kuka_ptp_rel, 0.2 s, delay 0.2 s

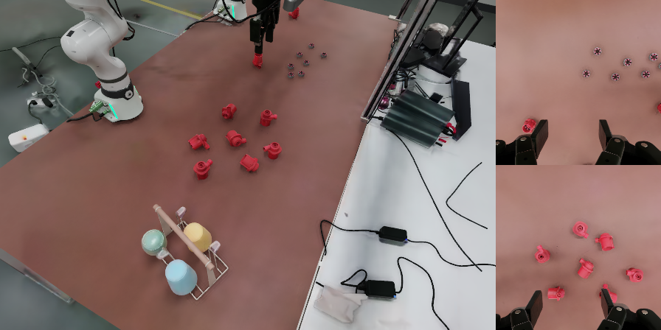R joints 4 5 6 -90 0 96 11, 581 -418 443, 5 1 -100, -1 -100 -1, 71. L joints 1 1 -6 -85 1 84 4, 548 501 515, -2 1 -100, -11 -99 -1, 58. Camera 853 -1126 859, -22 56 -80, 89 44 6

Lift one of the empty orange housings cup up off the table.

R: PTP_REL {A1 -0.62, A2 1.62, A3 -0.40, A4 -1.18, A5 0.05, A6 1.61, A7 -1.26}
R: GRIP(71.9)
L: PTP_REL {A1 -0.87, A2 -0.38, A3 -0.97, A4 -3.60, A5 0.09, A6 3.13, A7 -1.32}
L: GRIP(57.9)
